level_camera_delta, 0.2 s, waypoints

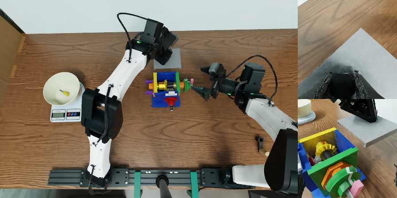R 177 627 312, -84 28 46, 48 2 88, 92. L 51 640 448, 46 76 46, 71 -1 -70, 20. Camera 799, -4 94 34, 100 4 0

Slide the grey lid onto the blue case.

R500500500500500500499 L495515499498498501480
